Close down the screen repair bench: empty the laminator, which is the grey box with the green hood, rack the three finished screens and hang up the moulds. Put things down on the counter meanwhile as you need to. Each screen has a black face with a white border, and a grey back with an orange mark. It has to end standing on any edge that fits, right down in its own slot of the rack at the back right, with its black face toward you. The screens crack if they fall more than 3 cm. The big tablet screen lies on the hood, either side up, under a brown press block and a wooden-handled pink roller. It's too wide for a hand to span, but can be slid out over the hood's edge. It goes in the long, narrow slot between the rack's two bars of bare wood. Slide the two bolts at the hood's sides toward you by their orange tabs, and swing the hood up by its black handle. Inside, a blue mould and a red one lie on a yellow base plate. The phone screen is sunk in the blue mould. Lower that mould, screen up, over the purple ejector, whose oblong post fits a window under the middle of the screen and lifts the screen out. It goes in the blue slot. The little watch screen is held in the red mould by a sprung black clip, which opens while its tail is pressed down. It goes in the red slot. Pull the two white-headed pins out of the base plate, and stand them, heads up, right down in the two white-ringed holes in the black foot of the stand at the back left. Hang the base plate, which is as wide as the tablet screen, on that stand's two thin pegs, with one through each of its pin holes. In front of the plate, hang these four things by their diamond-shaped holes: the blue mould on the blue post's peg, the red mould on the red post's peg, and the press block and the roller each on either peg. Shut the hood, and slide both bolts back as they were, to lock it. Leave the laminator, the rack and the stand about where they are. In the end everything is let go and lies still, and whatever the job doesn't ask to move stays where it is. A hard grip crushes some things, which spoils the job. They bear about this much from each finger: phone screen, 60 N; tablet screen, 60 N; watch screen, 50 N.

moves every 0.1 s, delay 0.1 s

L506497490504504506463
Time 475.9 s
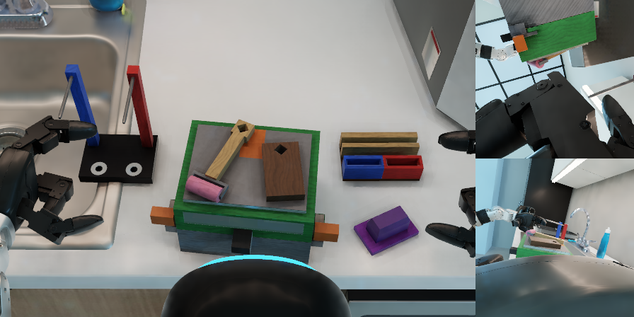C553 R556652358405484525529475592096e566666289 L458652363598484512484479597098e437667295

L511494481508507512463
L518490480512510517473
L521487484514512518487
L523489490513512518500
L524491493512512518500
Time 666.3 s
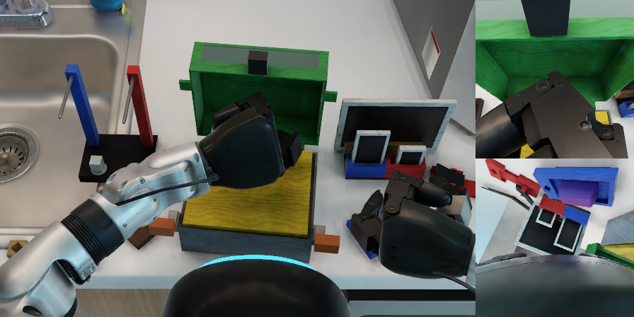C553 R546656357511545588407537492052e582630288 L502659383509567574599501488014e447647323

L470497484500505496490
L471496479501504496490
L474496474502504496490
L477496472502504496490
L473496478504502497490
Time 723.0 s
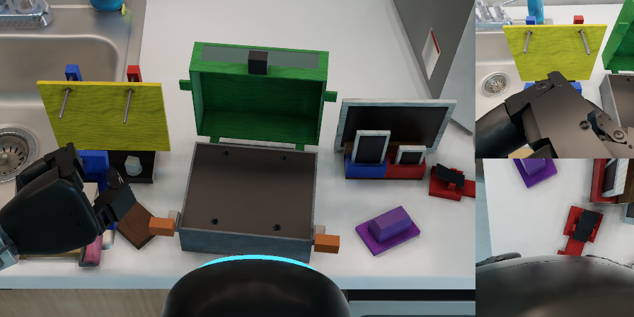C553 R577673370489599498498502600064e575635307 L454652363505555583600499494054e422626293

R512503510502510493500 L482493514523500503490
R510502509502508494500 L485494513519500503490
R509500508502507494500 L487495511516499502490e501519507
R506498506501504494500 L490496506511499502490e501514503
R505497506501503494500 L493496506507499502490
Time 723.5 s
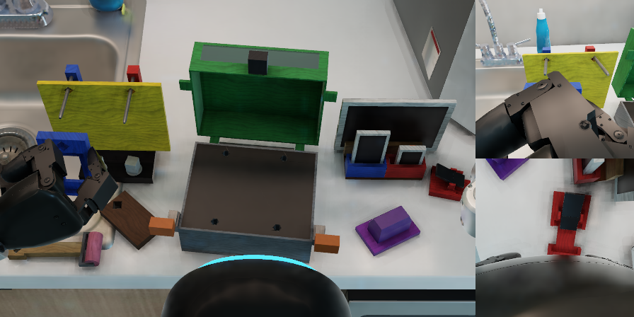C553 R580676373493600499512502599064e571637312 L449651368506530595600501494054e423633298

R505498506501502495500 L496493508504500502490
R505499506501503495500 L498498509
R505498506502503495500 L499498509
R504497507502503494500 L499499509
R504496506502502495500 L499498506
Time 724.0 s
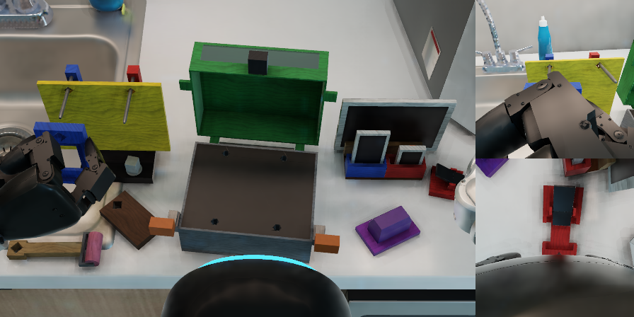C553 R582677374495600500518501598064e569639314 L448650371505526596600502494054e424636300

R503495505501500495500 L498499503
R502495503501499496500 L499498501
R500495504501498496500 L499498500
R500495504501498496500 L500498500
R500495503501498496500 L500497500
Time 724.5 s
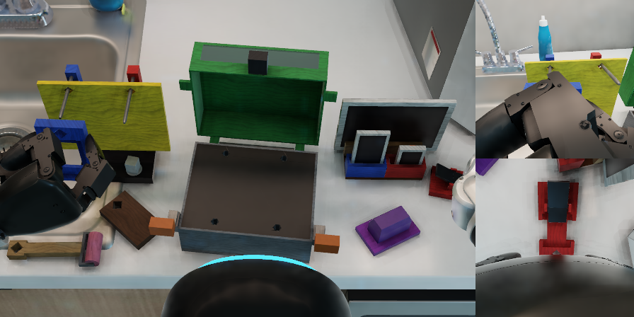C553 R583677374497600500521500598064e568639315 L448650372505526596600502494054e424637301

R500497502501498497500 L499498500
R499498501 L499498500
hold
hold
hold
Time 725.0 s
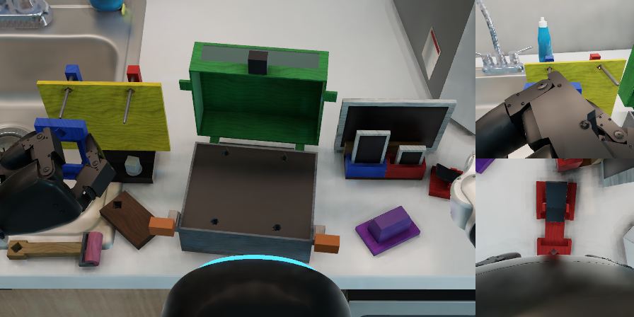C553 R583676375500600501519499598064e568639315 L448650372505526596600502494054e424637301

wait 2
L499500501501499499490
L499500501501498498490
L498500502502498498490
L498501501501498497490
L499502502
L499503502
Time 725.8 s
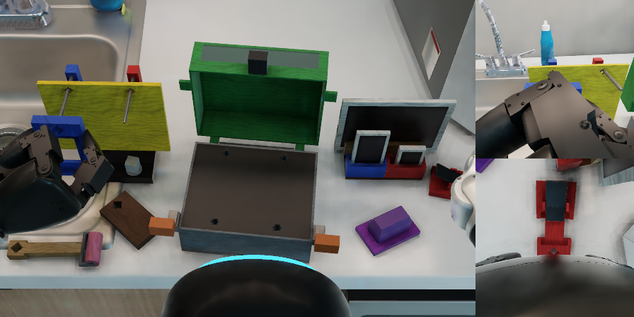C553 R583676375500600501519499598064e568639315 L447649373504523597600501496054e424637301

L500503502
L500502502
L501502502
L501502503
L502501503
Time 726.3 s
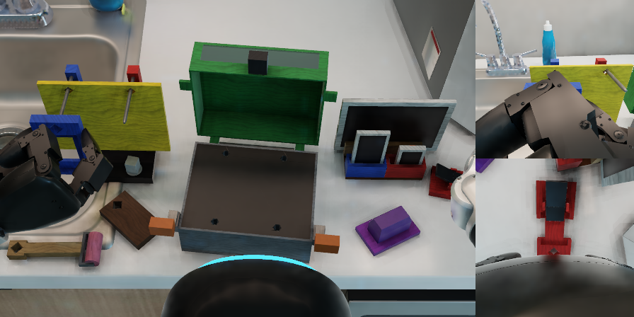C553 R583676375500600501519499598064e568639315 L447649374503523597600501497054e424638301

L502501504
L502502504
L501502504
L501502503
L501502503
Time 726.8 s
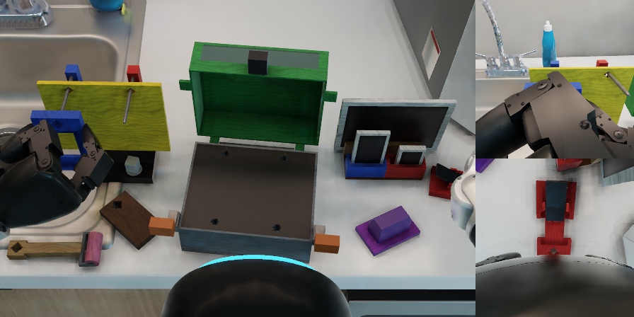C553 R583676375500600501519499598064e568639315 L447649375503523597600500497054e425638303

L502502503
L502502502
L502502501
L502502500
L502502500
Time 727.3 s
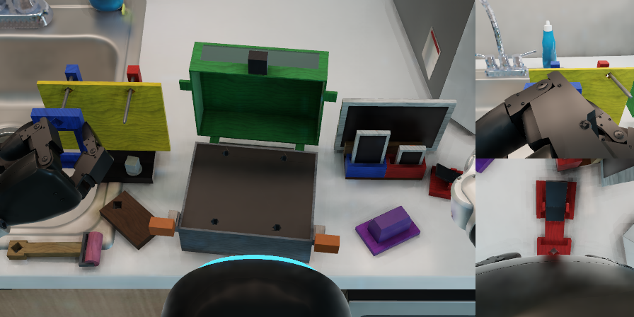C553 R583676375500600501519499598064e568639315 L447649376503523597600500497054e425639303

L502502500
L501502500
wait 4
L500500504
L500500509
L499500512
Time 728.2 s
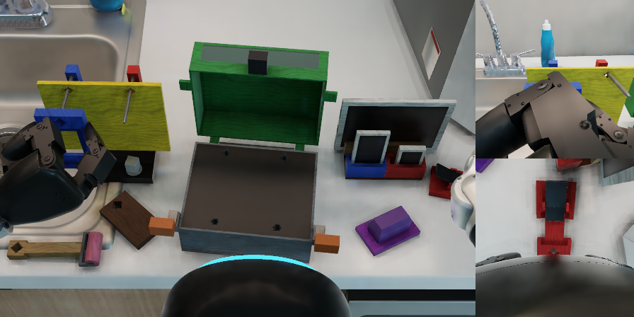C553 R583676375500600501519499598064e568639315 L447650377504523597600499496054e426639304

L498502513
L498502513
L498501512
L498501508
L498501506
